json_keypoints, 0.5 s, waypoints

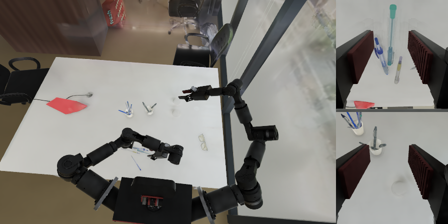R 609 -88 362, 31 68 -67, 91 -43 -1, 47. L 272 105 35, 9 55 -83, -99 16 0, 41. Camera -91 -42 1367, 48 3 -88, 10 -99 2
{"right": {"points": [572.2, -169.5, 442.2, 578.9, -74.1, 362.4, 639.7, -102.7, 361.6]}, "left": {"points": [261.6, 38.2, 134.7, 242.1, 109.8, 35.5, 302.7, 99.8, 35.4]}}

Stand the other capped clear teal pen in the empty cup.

{"right": {"points": [574.3, -170.4, 444.2, 580.0, -74.8, 364.1, 642.6, -104.2, 363.2]}, "left": {"points": [259.8, 35.2, 131.7, 247.3, 105.5, 32.5, 293.5, 97.9, 32.3]}}
